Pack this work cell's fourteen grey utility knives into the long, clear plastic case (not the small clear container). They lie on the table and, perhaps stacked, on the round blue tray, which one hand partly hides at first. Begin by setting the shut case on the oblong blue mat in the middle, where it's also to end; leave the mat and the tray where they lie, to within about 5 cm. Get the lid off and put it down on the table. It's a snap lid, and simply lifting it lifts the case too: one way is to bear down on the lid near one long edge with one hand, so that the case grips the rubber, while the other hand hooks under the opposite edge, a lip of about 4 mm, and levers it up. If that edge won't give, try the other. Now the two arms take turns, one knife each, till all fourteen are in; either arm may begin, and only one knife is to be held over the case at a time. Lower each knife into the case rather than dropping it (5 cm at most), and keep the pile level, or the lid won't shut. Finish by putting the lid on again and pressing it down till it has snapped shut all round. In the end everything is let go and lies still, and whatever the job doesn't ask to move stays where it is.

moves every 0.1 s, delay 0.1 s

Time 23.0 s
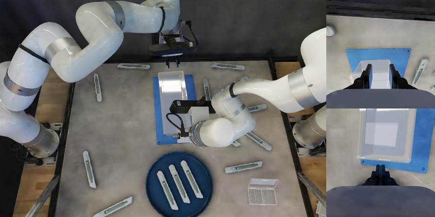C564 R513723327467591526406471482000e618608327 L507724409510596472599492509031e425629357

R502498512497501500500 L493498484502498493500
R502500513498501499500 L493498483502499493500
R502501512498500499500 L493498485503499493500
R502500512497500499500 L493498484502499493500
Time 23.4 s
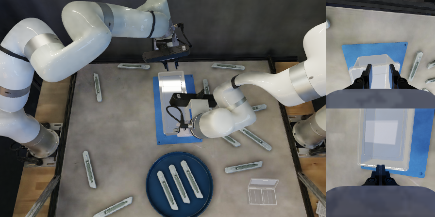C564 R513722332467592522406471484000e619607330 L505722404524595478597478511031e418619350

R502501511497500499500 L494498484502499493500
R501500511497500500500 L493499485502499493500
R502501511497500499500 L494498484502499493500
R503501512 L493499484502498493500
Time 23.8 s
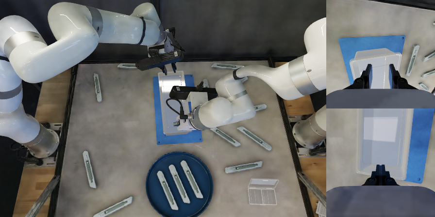C564 R514722338469593518405471485000e619606332 L503721398535592482594467512031e412613346

R502500511498500499500 L494498484503499492500
R502500511497500499500 L494499484503499493500
R501500512497500500500 L494498484502499493500
R502501511497500500500 L494498485502499493500
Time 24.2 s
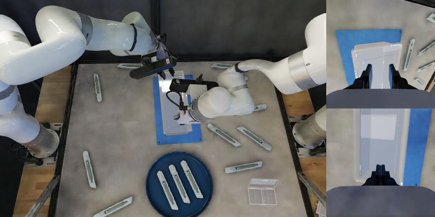C564 R514722342469594515405471486000e619606333 L502720393544589487589457512031e407609343

R502501512497500499500 L494499485502498493500
R502500511 L494500485503499492500
R501500511498500499500 L494501485503499493500
R501500511497500499500 L494501484502499493500
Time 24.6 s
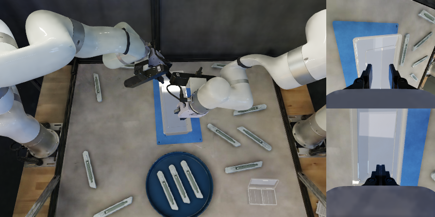C564 R515722347470595512405472486000e620606335 L500720388555583492583446511031e402607340

R501500512497500499500 L495501484502499492500
R501500511497500499500 L495501486503498493500
R501500511 L496501486503499493500
R501500511498500500500 L496501485502499493500
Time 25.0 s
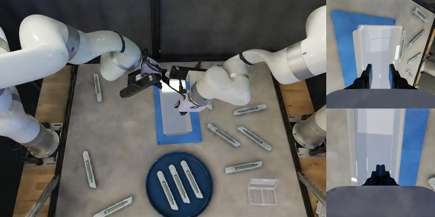C564 R515722352471596508405473487000e619606337 L498720383564576497576436511031e399605337

R501500511497500500500 L495501487502499493500
R501500511497500499500 L495501487503499493500
R500500506 L497500492502499496500
R499500505499500500500 L497500493501499496500
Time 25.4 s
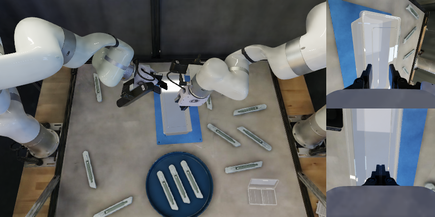C564 R516722357472596505404473488000e619606338 L496721377572570500569429509031e397604336

R501500506498500500500 L497500492502499494500
R501500508 L496502493501499496500
R500500507498500499500 L497501493501499496500
R500500505 L497500493502499496500
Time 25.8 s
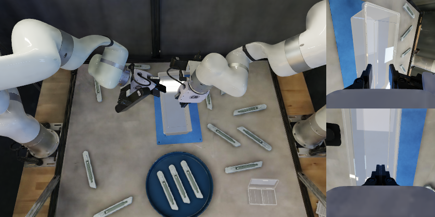C564 R516722360473596502404473489000e619606339 L496721374577563503563423508031e396604335

R500500506 L496501493501499496500
R500500504499500500500 L497500495501500496500
R501501504 L497501496501499497500
R500500504499500500500 L497501495
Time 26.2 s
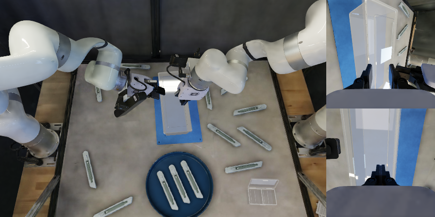C564 R516722363473596501404473489000e618607340 L495721372580559505559420507031e395603334

R500500503 L498501495501500498500
R500500503499500500500 L499500496501500497500
R501501502 L497501497501499498500
R500501502499500499500 L498500497501499498500
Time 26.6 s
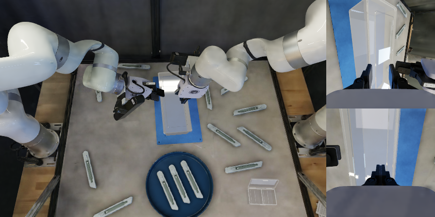C564 R516722364473596500404473490000e618607340 L494721370582557507556418506031e394603334

R500500501 L499500497
R499499502 L499500497
R500500501 L499500498500500498500
R500500501 L499500498
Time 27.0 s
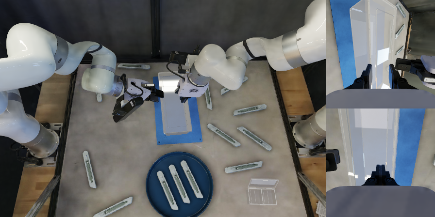C564 R516722365474596499404474490000e618607341 L494721369583555507554416506031e394603333

R501500501499500500500 L497501498501500499500
R501500502 L499500498
R500500502 L499500498500499499500
R499500501 L499500498500499498500
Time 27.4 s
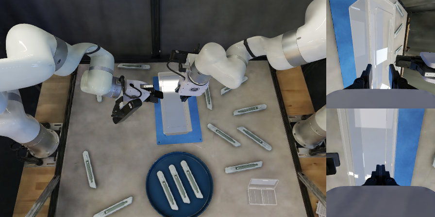C564 R516722366474596499404474490000e618607341 L493721368584553508553415506031e393603333

R500501501499499500500 L499500497
R500501501 L498501498501500499500
R500500501 L499500498
R500500501 L498501497500500499500
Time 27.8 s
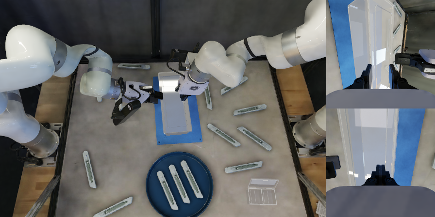C564 R516722367474596498404474490000e617607341 L493721367585551509551414505031e393603333

hold
hold
hold
hold
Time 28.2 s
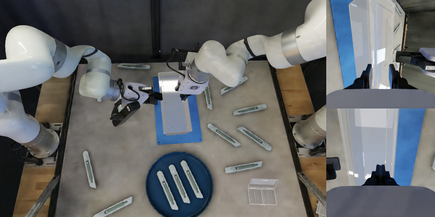C564 R516722368474596497404474490000e617607341 L492721366586550509550414505031e393603333

hold
R500501500 L501504501
R500503500 L501508501
R500503500 L500507501
R500503500499500499500 L500507501
R500502501 L501507501
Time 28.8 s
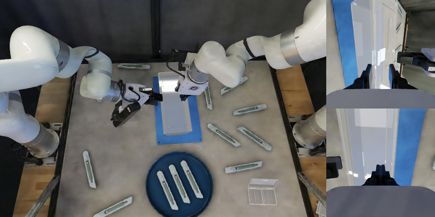C564 R516723368474597497404474490000e617607341 L493723366586550509550414505031e395603334

R500502501 L500508501
R500502500 L502506501
R500502500 L504504501
R500502501 L505503501
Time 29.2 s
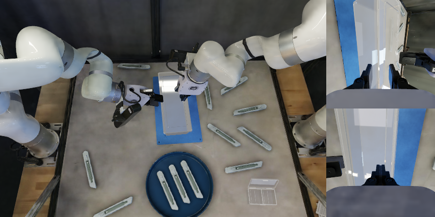C564 R516723368474597497404474490000e616608342 L493726367586550509550414505031e398604335

R500502501 L504503501
L503503500
R500502500 L503502500
R500503500 L503500500
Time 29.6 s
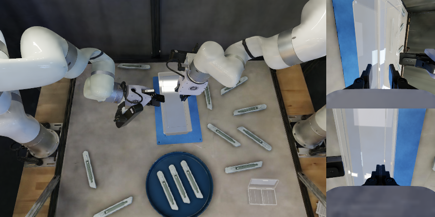C564 R516724368474597497404474490000e616608342 L495727367586550509550414505031e399605336

R501503500 L503500500
R501502500 L504500500
R501502500 L503500500
R501502500 L503500500
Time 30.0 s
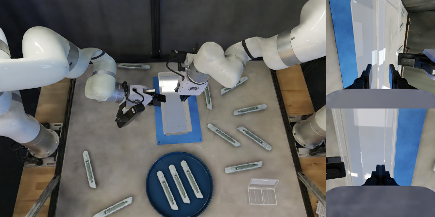C564 R516725368474597497404474490000e615608342 L496727367586550509550414505031e400605337

R502502500 L503500500
R502502500
R502502499
R502502499
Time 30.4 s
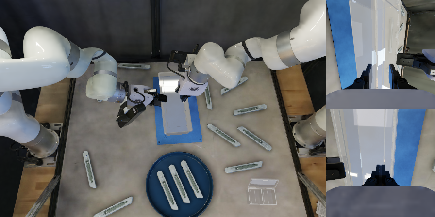C564 R517726368474597497404474490000e615608342 L497727367586550509550414505031e400605337

R502502499
R502501500
R502501500
R502502500
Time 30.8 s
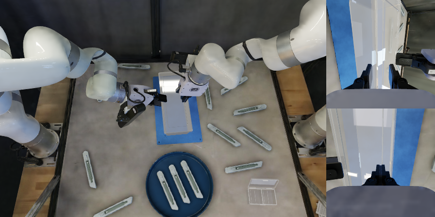C564 R517726368475597497404474490000e615608342 L497727367586550509550414505031e400606337

R502502499
R502501499
hold
hold
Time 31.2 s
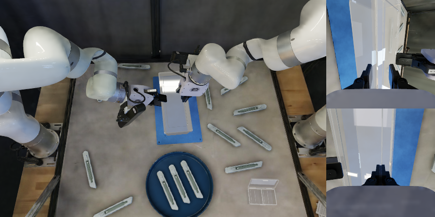C564 R518726368474597497404474490000e616608342 L497727367586550509550414505031e400605337

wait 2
R501502500
R502502500 L500499500
R503503499
R503503499 L500498500
R503503500
R503503500
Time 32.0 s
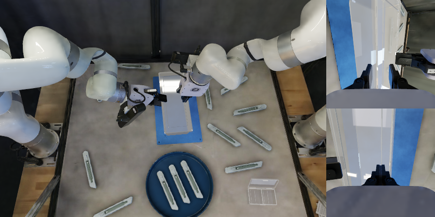C564 R518726368474596497404473490000e616608342 L497727367586550509550414505031e400605336

R502503499
R502503499
R502503500
R502503500
R502503499
R502503499
R502503500
R502503500
R502503499
R502503499
R502503500
R503503500
R502503499 L500499500
R502504499 L501497500
R502504499 L501496500
R502503499 L501496500
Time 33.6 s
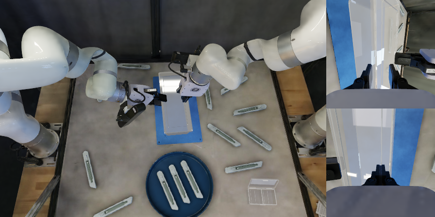C564 R518726368473596497404473490000e616608342 L497726367586551509550414505031e400605336

R502503500 L501496501
R502503500 L501496501
R502503499 L501496500
R502503499 L501495500
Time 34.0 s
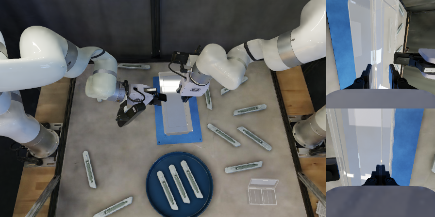C564 R518726368473596497404473490000e616608342 L497725367586551509551414505031e399605336

R502503500 L501495501
R502503500 L501496501
R502503499 L501496500
R502503499 L501496500
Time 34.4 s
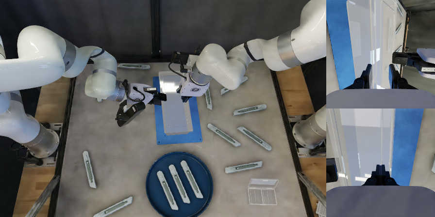C564 R518726368473596497404473490000e616608342 L497724367586551509551414505031e398604335

R502503500 L501496501
R502503500 L501496501
R502503499 L501496500
R502503499 L502495500
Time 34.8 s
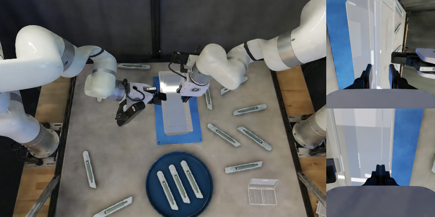C564 R518726368473596497404473490000e616608342 L496723367586551509551414505031e397604335

R502503500 L502495501
R502503500 L502496501
R502503499 L502497500
R502503499 L502498500
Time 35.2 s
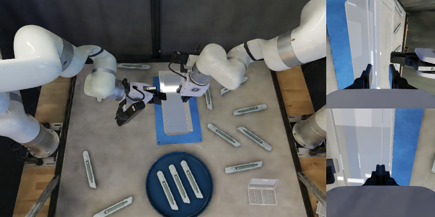C564 R518726368474596497404473490000e616608342 L496722367586551509551414505031e397604335

R502503499 L502498501
R502503500 L501498501
R502503500 L501498500
R502503499
R502503499
R502503500
R502503500
R502503499
R502503499
R502503500
R502503500 L502498500
R502502499 L503496501
R502502499 L503495501
R502502500 L502495500
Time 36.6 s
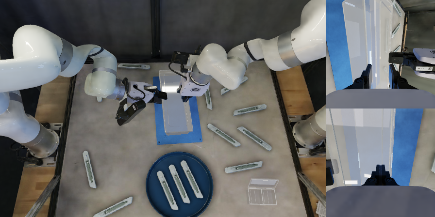C564 R518726368473596497404473490000e616608342 L498721367586550509550414505031e396604334

R502502500 L501496500
R502502500 L501496500
R501502500 L501496500
R501502500 L501495499
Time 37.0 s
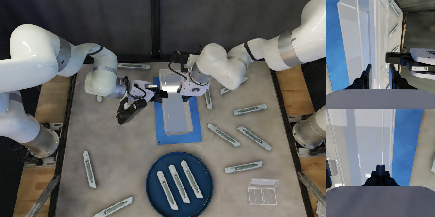C564 R518726368474596497404473490000e616608342 L498719368586551509550414505031e395603334

R502502500 L501496499
R502502500 L501496500
R502502500 L502496500
R502502500 L502496500
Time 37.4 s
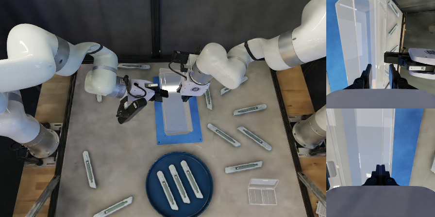C564 R518726368474596497404473490000e616608342 L498717368586551509550414505031e394603333

R502502500 L501497499
R502502500 L501497499
R502502500 L501498500
R502502500 L501498500
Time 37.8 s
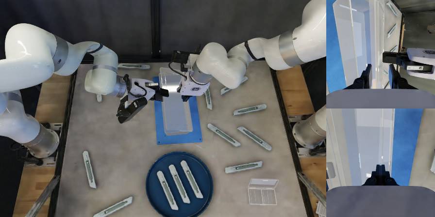C564 R518725368474596497404473490000e617607342 L499716368586551509550414505031e393603333

R502502499 L501498499
R502502499 L501497499
R502502500
R501502500 L501499500
